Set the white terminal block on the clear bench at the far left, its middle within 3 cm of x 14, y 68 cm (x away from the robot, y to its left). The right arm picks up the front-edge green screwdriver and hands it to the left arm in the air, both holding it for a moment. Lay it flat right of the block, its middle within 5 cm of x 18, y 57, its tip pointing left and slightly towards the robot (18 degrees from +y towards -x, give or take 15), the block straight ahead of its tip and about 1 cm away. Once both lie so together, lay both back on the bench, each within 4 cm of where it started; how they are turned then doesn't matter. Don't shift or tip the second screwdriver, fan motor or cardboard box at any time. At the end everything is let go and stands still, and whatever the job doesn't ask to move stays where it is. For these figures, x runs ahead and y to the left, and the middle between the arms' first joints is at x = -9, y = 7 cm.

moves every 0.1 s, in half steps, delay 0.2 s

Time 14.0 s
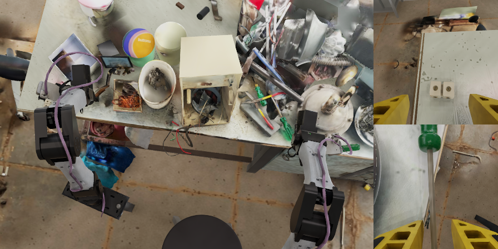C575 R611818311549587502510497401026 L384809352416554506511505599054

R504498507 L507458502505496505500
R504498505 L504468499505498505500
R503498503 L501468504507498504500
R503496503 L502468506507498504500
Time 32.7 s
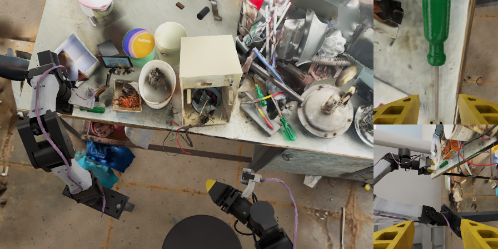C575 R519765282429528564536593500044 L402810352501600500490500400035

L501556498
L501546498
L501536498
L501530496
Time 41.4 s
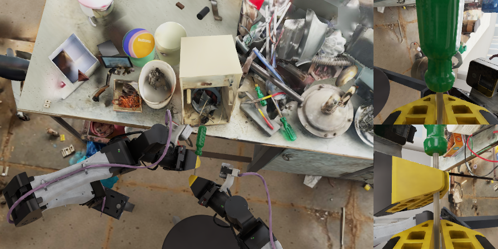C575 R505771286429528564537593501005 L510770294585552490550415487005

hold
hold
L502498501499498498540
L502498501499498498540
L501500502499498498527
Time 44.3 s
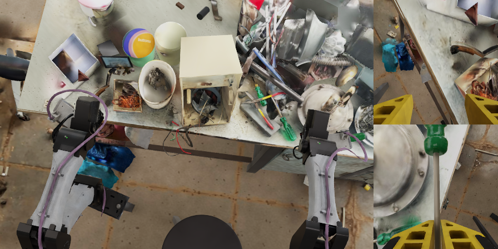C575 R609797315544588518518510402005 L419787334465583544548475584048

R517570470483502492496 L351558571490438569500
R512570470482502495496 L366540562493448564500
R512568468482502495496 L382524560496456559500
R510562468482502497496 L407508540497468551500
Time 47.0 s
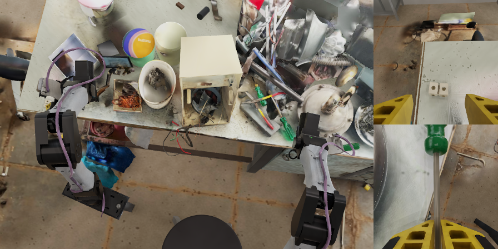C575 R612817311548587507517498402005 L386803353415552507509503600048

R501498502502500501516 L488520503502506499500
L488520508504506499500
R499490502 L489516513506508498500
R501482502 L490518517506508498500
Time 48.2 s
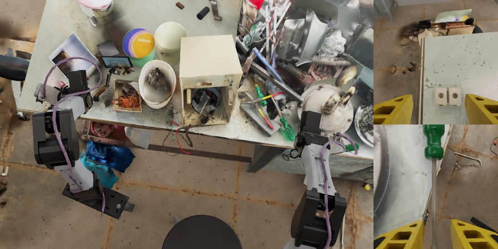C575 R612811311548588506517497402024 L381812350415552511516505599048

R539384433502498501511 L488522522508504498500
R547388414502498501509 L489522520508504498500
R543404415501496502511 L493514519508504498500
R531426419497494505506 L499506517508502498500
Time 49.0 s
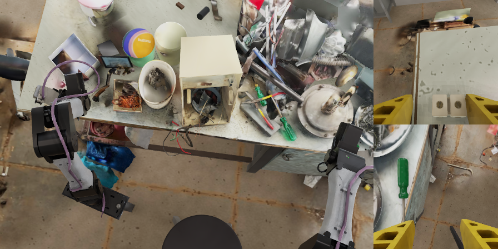C575 R625785294550586506514499401045 L378817351415552512517505598048

R488488493502494506500 L502498514508502498500
R488488495504494505500 L501498510
R489486497505496505500 L500500506
R491486496505496505500 L501500504
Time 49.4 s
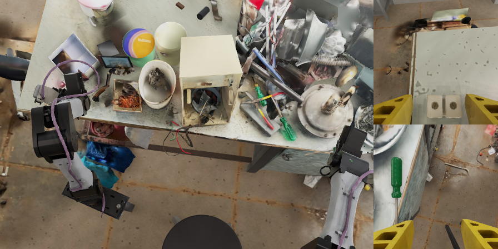C575 R626785292549587505516497401045 L378817353416553514518502598048

R493486498505498503500
R495492497
hold
hold
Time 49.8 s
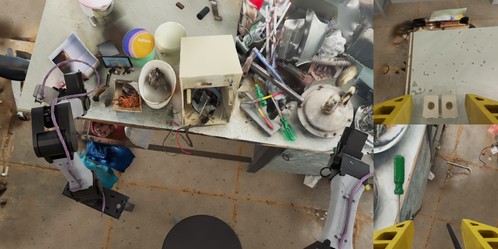C575 R624783292548587508518500402045 L378817353416553515518501598048

hold
hold
hold
L500498500498500501469
L500498500498500501469
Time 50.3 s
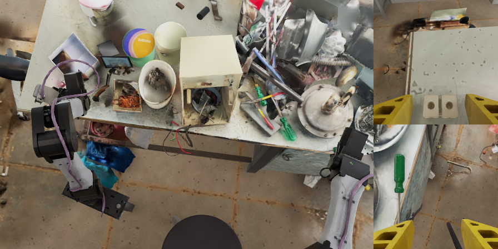C575 R624783292548588508518500402045 L378817353416553515518501598048

L500498500498500501483
L500498500500500500491
L502484499500500500491
L506468498500500500491
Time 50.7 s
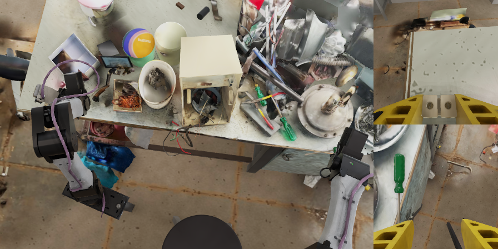C575 R624783292548588508518500402045 L378817353416553515518502598027

L511454495
L515442494
L517436493
L519438493
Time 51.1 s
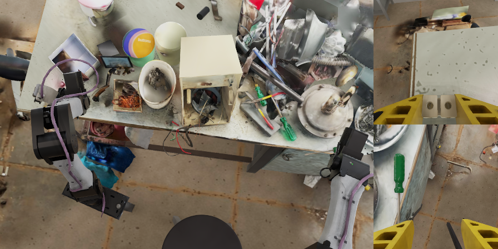C575 R624783292548588508518500402045 L379814352417554513518504598027

L528434482502500501490
L536428473502504501490
L562418454503514503490
L580416438503522503490
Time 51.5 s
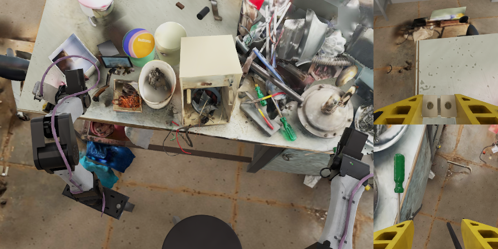C575 R624783292548588508518500402045 L383807351418555516521503598027

L601424416499534502490
L608436403494540502490
L613446398491550505490
L615454397489560505490
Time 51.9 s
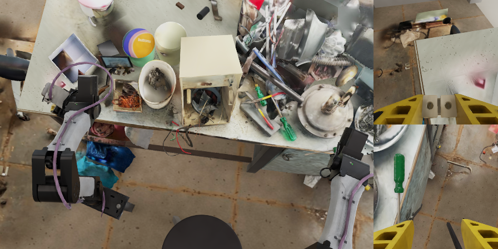C575 R624783292548588508518500402045 L400792345423554535540497592027

L609466401490566507490
L600474406488568510490
L590484415489570511490
L584490422491570513490
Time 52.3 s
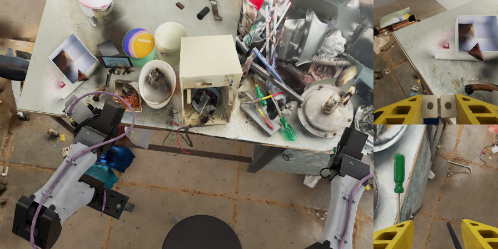C575 R624783292548588508518500402045 L423783333445554564573495568027

L586490430495570512490
L594488436498570509490
L604484442502564506490
L614476445505558503490
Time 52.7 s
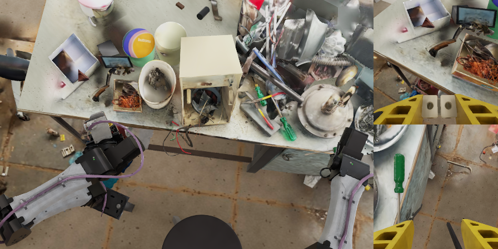C575 R624783292548588508518500402045 L441782322478556580596500527027

L622474447506550500490
L627472448508542498490
L631470447507532494490
L639468449506524492490
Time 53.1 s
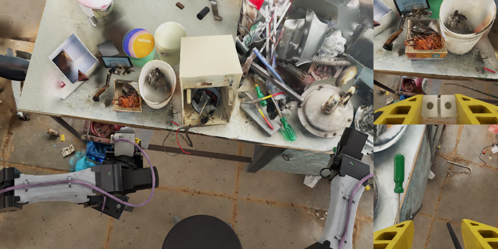C575 R624783292548588508518500402045 L463780312504557582600504492027

L643468448506516490490
L643468448507512488490
L641470448507506488490
L640472451507502490490
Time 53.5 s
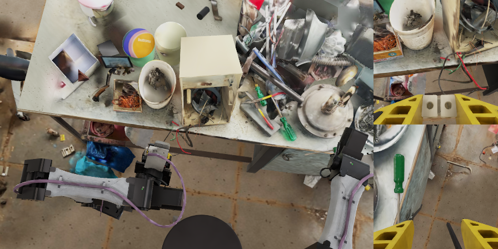C575 R624783292548588508518499402045 L487778302515557581597506478027

L640492473508490492490
L636510495509482493490
L608546538508472498490
L584568572508464500490
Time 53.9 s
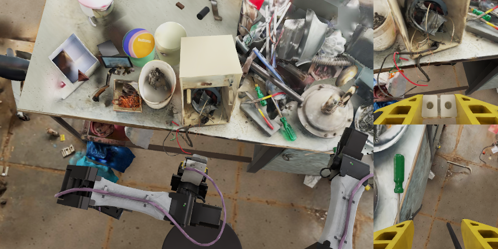C575 R624783292548588508518499402045 L514778295518556581597501478027

L557582600508458500490
L552586606510458497490
L536582600509468495490
L526574592509478495490
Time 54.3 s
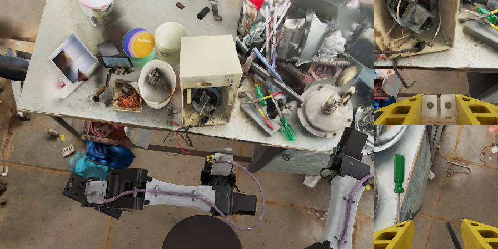C575 R624783292548588508518499402045 L527793307499556583600504498027

L511554576509488495490
L508540564509496495490
L503530549508500498490
L497532542507502502490
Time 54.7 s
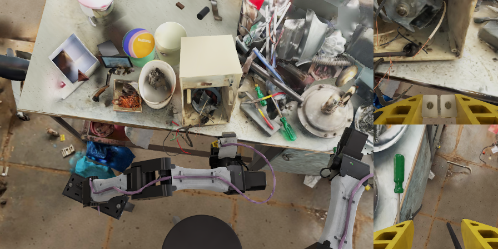C575 R624783292548588508518499402045 L530805320492555583600501509027

L497534540507502504490
L492538540505502505490
L490542538506502507490
L489540534506502507490
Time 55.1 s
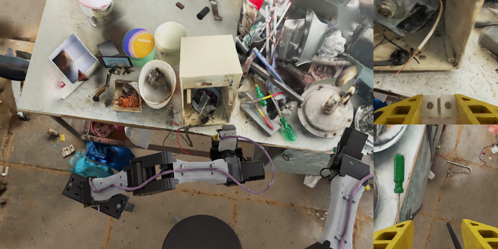C575 R624783292548588508518499402045 L531810326493555583600499509027

L494536529505502505490
L492534525505502505490
L492524517505500505490
L491516511504500505490
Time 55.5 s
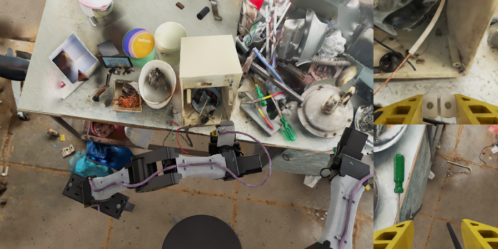C575 R624783292548588508518499402045 L530815330493554584600500508027

L490510507504500505490
L489506505504500505490
L487508504504500507490
L485508504504498507490
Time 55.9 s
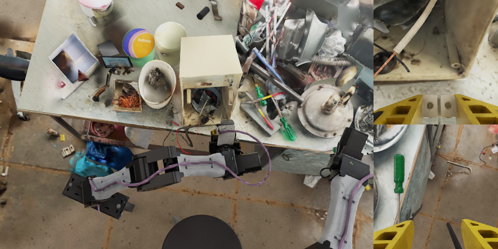C575 R624783292548588508518500402045 L531816331494554584600499508027

L485506504504498507490
L489502505504498505490
L492502502
L494500502
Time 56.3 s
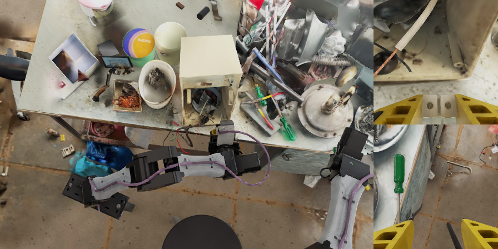C575 R624783292548587508518500402045 L530817332493553584600501508027

L496502499
hold
hold
hold
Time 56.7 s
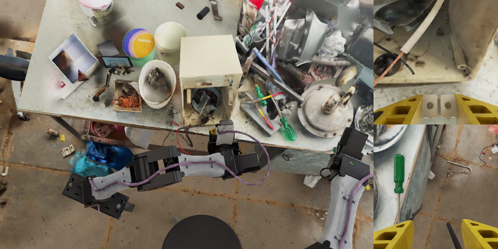C575 R624783292548587508518500402045 L529817332492552585600502508027

hold
L502500499500500500520
L502500499500500500520
L502500499499500498515
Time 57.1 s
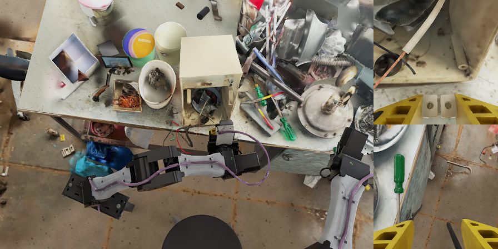C575 R624783292548587508518500402045 L529817332492552585600502508031

hold
L502490493
L503484487
L503478481
L504470478
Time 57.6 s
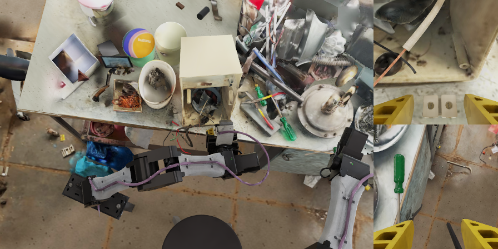C575 R624783292548587508518500402045 L529817332491552585600503509046

L510458470
L515444465500502494500
L516432460502500491500
L513426459502500491500
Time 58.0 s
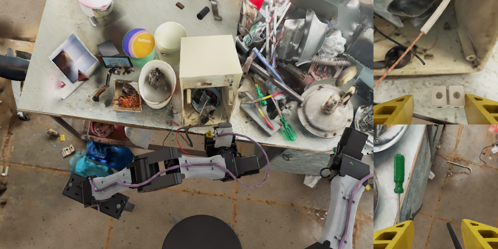C575 R624783292548587508518500402045 L528816328490553584599506509046

L511412451502500491500
L511400443502500491500
L510398445501498489500
L506402453501498489500
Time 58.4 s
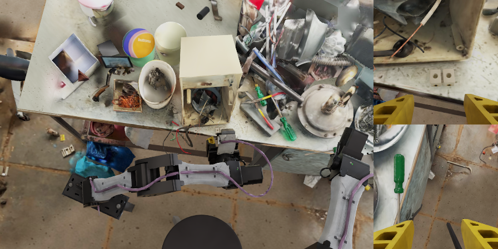C575 R624783292548587508518500402045 L530811321490553584599507508046

L497424474502498491500
L492442488500498494500
L496452495500498494500
L501456498500498492500
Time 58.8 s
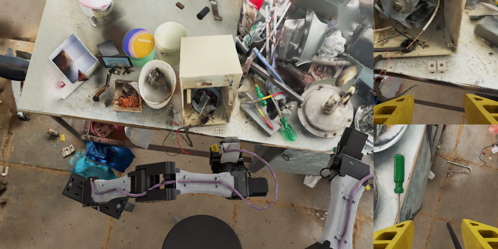C575 R624783292548587508518500402045 L531805315491552585600506507046

L506456498501498489500
L506458498501500489500
L506462498501500489500
L504470499500500492500
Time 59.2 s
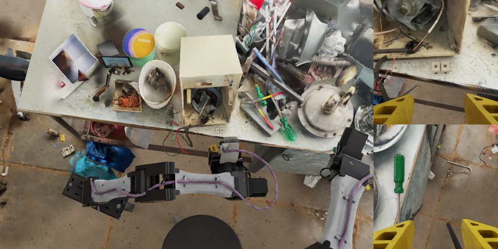C575 R624783292548587508518500402045 L530803315490552585600505508046

L502484499
hold
L500508500
L500508500
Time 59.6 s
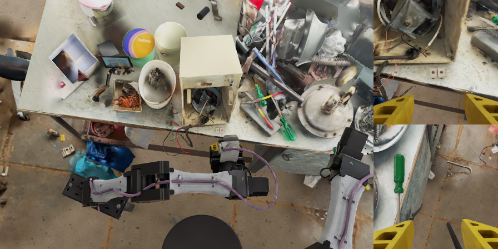C575 R624783292548587508518500402045 L531798315492552585600501509046

L500508500
L499508498
L500506500
L500506500
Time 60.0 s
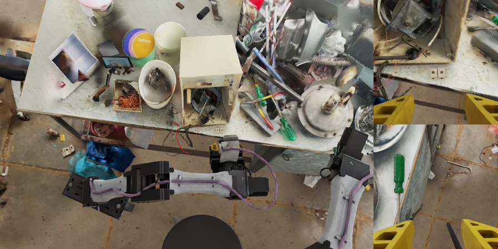C575 R624783292548587508518500402045 L531798315492552585600501509046

L500506500
L500506500
L500506500
L500506500
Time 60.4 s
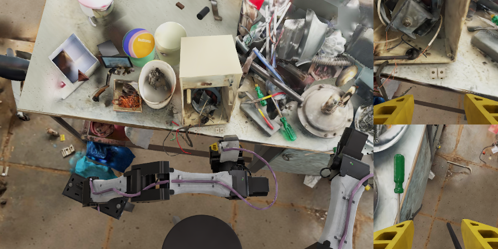C575 R624783292548587508518500402045 L531798315492552585600501509046

L499506498
L499506498
L500506500
L500506500
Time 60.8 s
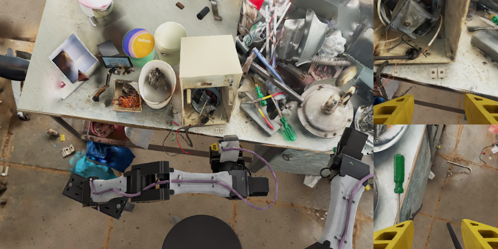C575 R624783292548587508518500402045 L531798315492552585600501509046

L500506500
L500506500
L500506500
L500506500
L499506498
done
